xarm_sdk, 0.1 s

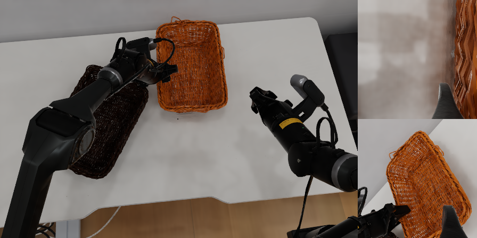R 322 -227 260, 83 12 -55, -35 -66 -67, 31. L 497 -4 78, 29 -29 -91, -4 -96 29, 39. Camera 10 -6 949, 37 -4 -93, -11 -99 0
right.set_servo_cartesian([322.1, -227.4, 259.6, -129.6, -30.1, -59.1])
right.set_gripper_position(267)
left.set_servo_cartesian([497.0, -3.6, 77.6, 162.6, -16.6, 2.7])
left.set_gripper_position(329)

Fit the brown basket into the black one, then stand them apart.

right.set_servo_cartesian([322.0, -227.1, 259.6, -129.6, -30.1, -59.2])
right.set_gripper_position(262)
left.set_servo_cartesian([501.0, -4.8, 71.3, 163.0, -17.1, 2.0])
left.set_gripper_position(0)
